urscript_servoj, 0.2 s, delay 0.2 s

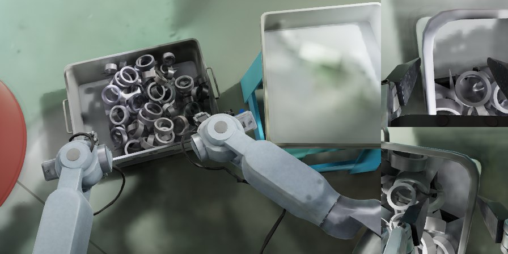R joints -39 77 -20 76 115 28 59, 507 -33 92, 40 5 -92, -88 -25 -39, 57. L joints 57 -70 -14 -83 -113 -19 -60, 488 249 85, 38 2 -93, 92 10 38, 76. Camera 105 61 1195, 36 -5 -93, -15 -99 0
servoj([-0.6850, 1.3471, -0.3566, 1.3211, 2.0107, 0.4964, 1.0305]) # right
rq_move(111) # right
servoj([0.9969, -1.2254, -0.2508, -1.4524, -1.9716, -0.3335, -1.0478]) # left
rq_move(65) # left

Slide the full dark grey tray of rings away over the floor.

servoj([-0.6878, 1.3406, -0.3582, 1.3305, 2.0152, 0.5010, 1.0383]) # right
rq_move(123) # right
servoj([1.0025, -1.2225, -0.2510, -1.4619, -1.9719, -0.3373, -1.0461]) # left
rq_move(77) # left
